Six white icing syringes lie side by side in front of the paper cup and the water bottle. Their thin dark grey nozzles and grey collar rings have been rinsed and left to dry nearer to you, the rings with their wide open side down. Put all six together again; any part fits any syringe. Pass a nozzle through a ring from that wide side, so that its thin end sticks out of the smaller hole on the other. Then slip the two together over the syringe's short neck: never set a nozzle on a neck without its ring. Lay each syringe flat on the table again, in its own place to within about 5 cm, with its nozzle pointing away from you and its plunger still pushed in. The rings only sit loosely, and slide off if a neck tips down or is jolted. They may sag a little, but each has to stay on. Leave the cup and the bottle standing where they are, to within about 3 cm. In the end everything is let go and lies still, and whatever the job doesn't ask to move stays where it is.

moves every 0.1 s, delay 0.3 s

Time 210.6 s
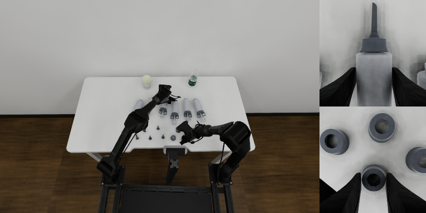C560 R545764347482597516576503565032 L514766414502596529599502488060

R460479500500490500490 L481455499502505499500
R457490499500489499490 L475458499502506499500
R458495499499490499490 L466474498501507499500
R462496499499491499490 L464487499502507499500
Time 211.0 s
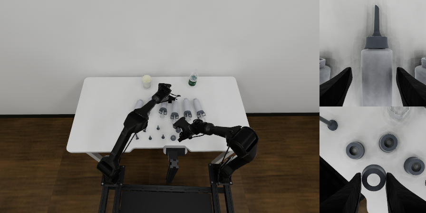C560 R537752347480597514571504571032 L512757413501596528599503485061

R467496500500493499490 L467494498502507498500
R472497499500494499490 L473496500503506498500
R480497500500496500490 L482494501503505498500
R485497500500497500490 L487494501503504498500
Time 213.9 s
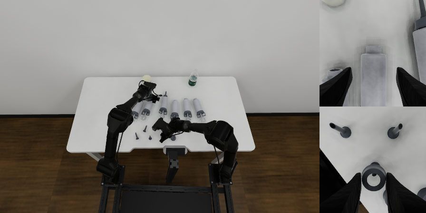C560 R510760348479597510558504582031 L489758411509595531596500471061

R501508501 L499511500
R501504501 L499508500
R502504500 L499507499
R502495501503500504490 L499507499
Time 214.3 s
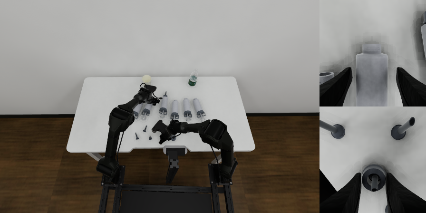C560 R510765348479597510558504582031 L489763411509595530596500471061

R502486501506500508490 L498508499
R501485501505500508514 L499507499
R499487503504500506512 L499504500
R498493503502500503507 L499502500500501500470
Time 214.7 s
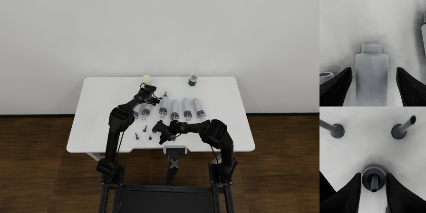C560 R511765347477597512558504582031 L489764411509595530596500471061

R499496501 L500500501500501500470
R500496501 L500485501500501500482
R500496501 L501470500500501500489
R500497501 L500472500500500500489
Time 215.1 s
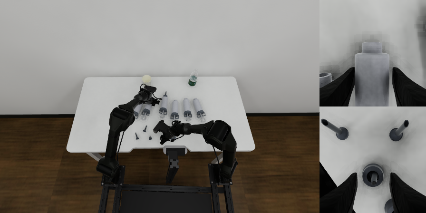C560 R511763348473595514557504582042 L488765411509595530596500471043

R499498501501500501460 L504461497504503499489
R500499500501500500460 L508455494508505498490
R500500500500500500473 L509457492509506498490
R500490500500500500492 L514461489513509497490
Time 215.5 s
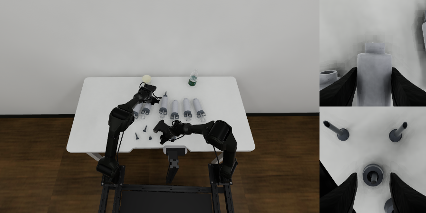C560 R510762348472595515557504582028 L488760411508595530595501470043

R501480500 L519465486517512496490
R502468501 L520469486519513496490
R503460502499500500500 L520470487519513495490
R502462502 L517473491516511496490
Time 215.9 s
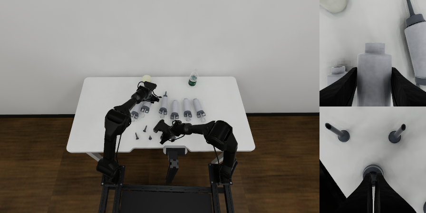C560 R510760348471595515557504582005 L490748407513591539593502463043

R509463506497504502496 L516475492515510496490
R516464510496508504495 L516476491514509496490
R522463513495510505496 L516476490514509495490
R516473510496507504496 L513480493511507496490
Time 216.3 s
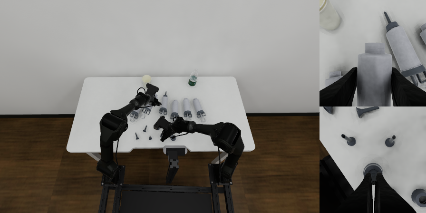C560 R511747349470594515557505582005 L495742403522583551588506453043

R516473510496507505496 L513480493512507496490
R518471511495508506495 L514480492513508496490
R521465514495510508496 L515479490514509495490
R515473511496507506496 L513481492511507495490
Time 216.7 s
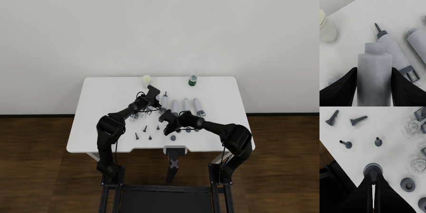C560 R517738353466593515565512575005 L498739401529576558584509446043

R515472510497507507495 L513480492511507494490
R518470511497507508495 L514480491511507494490
R521465513497508510496 L516479489513508494490
R515473510498506508496 L514481491511507495490
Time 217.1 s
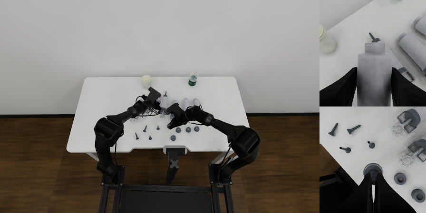C560 R523728357460591515571520568005 L501736398536568564580513441043

R515472510498506508496 L514481491511507495490
R517470511498506509496 L514481490511507493490
R521464514498507510496 L515480488513508493490
R515472510499505508496 L513482491511507494490
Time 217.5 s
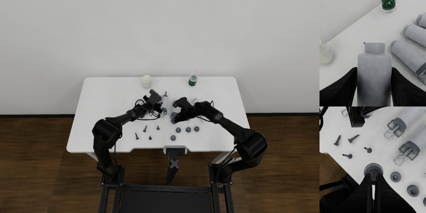C560 R529719361453587517574528561005 L504733395544560567575517436043

R513471511500504508496 L514481490511507494490
R513469514500504509496 L515481488512508493490
R515465517500505510496 L517480486514509492490
R507467522501504509496 L519480484515511491490
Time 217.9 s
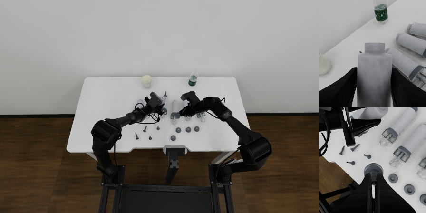C560 R535710365446582521576536554005 L507730392552550569571519433043

R499473523501502507496 L519480484515511491490
R494479523500501505496 L518482484514510492490
R495490515 L513487489509506494490
R492498511 L513491489508506494490
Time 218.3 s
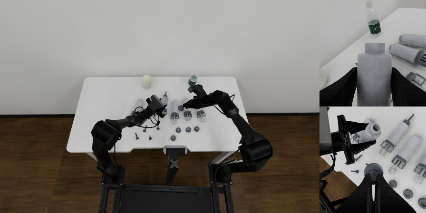C560 R538699373440575526575542551005 L512726388562536569566523428043

R490503509 L513493489508507494490
R488504509 L513494488508507494490
R489503508 L513494488508507494490
R491502506 L510494490506505495490
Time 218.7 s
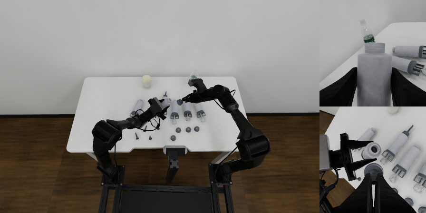C560 R536697378439574527575544550005 L516724385569526568563526426043

R492504504 L509495491505504496490
R493506503 L508495492505504496490
R492508502 L509496492505505496490
R493510501 L509496491505505496490
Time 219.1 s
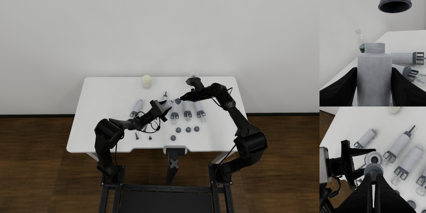C560 R534697379438574526574545549005 L518723382574518565559528425043

R494510500 L507496493504504496490
R496508501 L505496495503502497490
R497506501 L503497497
R497505501 L503498497
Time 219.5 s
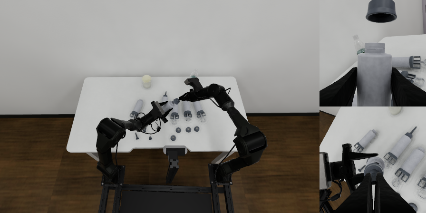C560 R532699379438574526574545550005 L520722380577513562557530423043

R497505501 L502498497
R498505501 L502498498
R498504501 L501498499
hold
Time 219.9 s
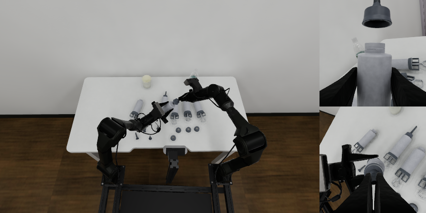C560 R532699379438574526574545550005 L521722380578511562557530423043

hold
hold
hold
hold
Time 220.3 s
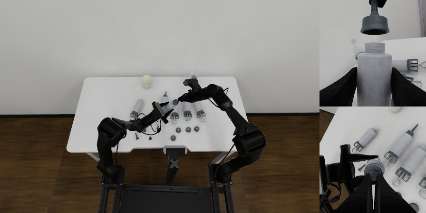C560 R531700379438575525574545549005 L521722379578510562557530423043

R500501501
R499504502
R497506502
R496508501
R496508499
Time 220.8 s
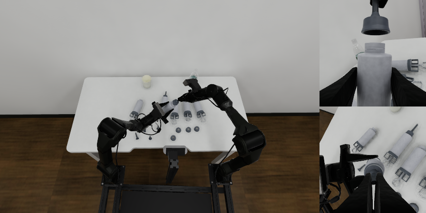C560 R531701380438575525575545549005 L521722380578510562557530423043

R497508498
R497508498
R496508498
R496508498
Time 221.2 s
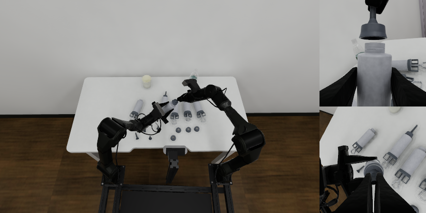C560 R530702380439575526575544549005 L521722380578510562557530423043

R496507498
R496507498
R496507497
R496506497
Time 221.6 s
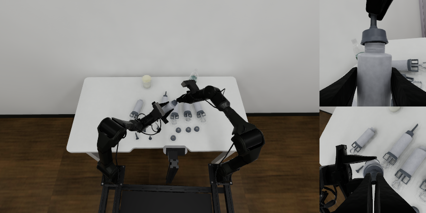C560 R530704380439575526575544549005 L521722380578510562557530423043

R498504498
R499503498
R499502498
R499502498
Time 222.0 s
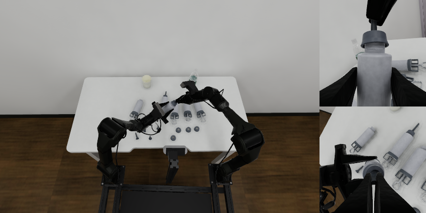C560 R529706380439575526575544549005 L521722380578510562557530423043

R499502498
R499502498
hold
hold
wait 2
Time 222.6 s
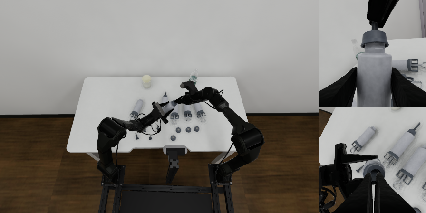C560 R528706380438575525575545549005 L521722380578510562557530423043

R500498498
R499497496
R498497495
R498496494
R499496495
R500496495
R501498498
R502499500
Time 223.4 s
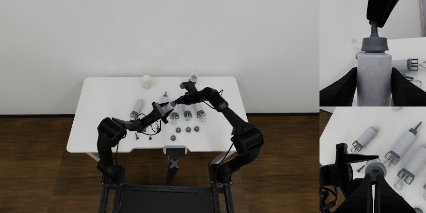C560 R528706379438575525575545549005 L521722379578511562557530423043

R502499500
R502499501
R501500501
hold
hold
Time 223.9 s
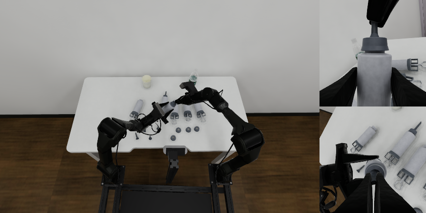C560 R528706379438575525575545549005 L521722379578511562557530423043

hold
hold
R501500501500500500525
R501499500500500500525
R506497495500500500518
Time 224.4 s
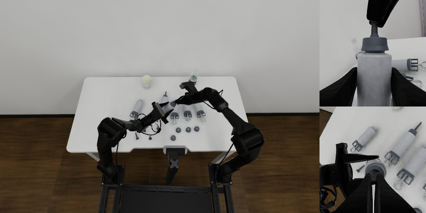C560 R528706379438575525574544550005 L521722379578511562557530423043

R512494490
R517497481500500498517
R519500473500499496517
R512513471500497492509 L495501506496497503490
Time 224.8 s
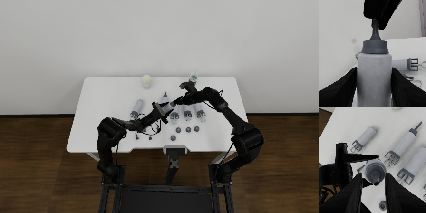C560 R529706379438575525574545550029 L521722379578511562557530423043

R506525473500496488500 L490503511493494505490
R500534475500496486500 L482506519488490508490
R497536478501496486500 L476507524484487509490
R496535480502495487500 L473509526482485509490
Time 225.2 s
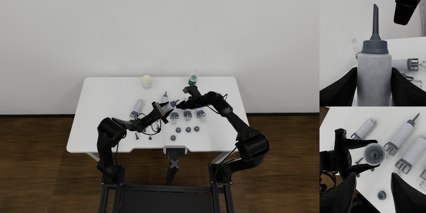C560 R533710370443579522576541551045 L521722380577514563557530423043

R496535482503494487500 L471512526481484509490
R496538482503493487500 L471514525481484508490
R496540483502493487500 L472515524480484508490
R496541483502492487500 L472516523480484507490
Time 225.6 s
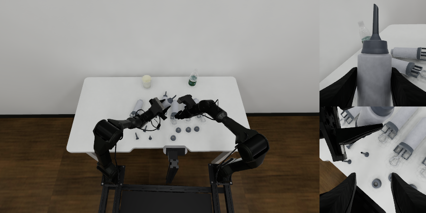C560 R531721362454587519577529556045 L514725388566532569565523427043

R495540483502492488500 L473516522480484507490
R495540483502491488500 L473519521480484507490
R495539484503490488500 L473523520479484507490
R496538485503490489500 L473528518478484506490
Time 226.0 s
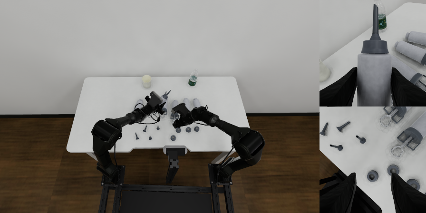C560 R529735355465592515575518564045 L507729395551550570574516435043

R496537486502490490500 L473529518478483506490
R497529489502492492500 L474529517478484505490
R498522492502494494500 L475528516479484505490
R499512496502496497500 L481521510485489504490
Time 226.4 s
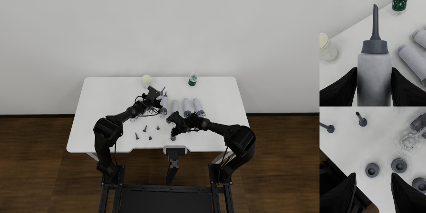C560 R528748350475596512569509572045 L500735402535567565584508446043

R499506498 L483519507486490503490
R500502500 L484518506488491503490
L485517506488491503490
L486515504489492503490
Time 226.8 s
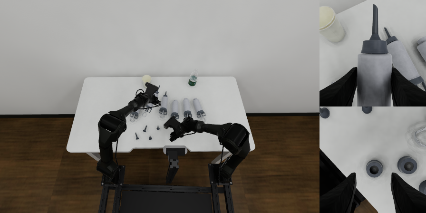C560 R527753347480597511566505575045 L494741408524578557590504457043

L488512502491494502490
L489511501493495502490
L490510501493495501490
L490511501493495502490
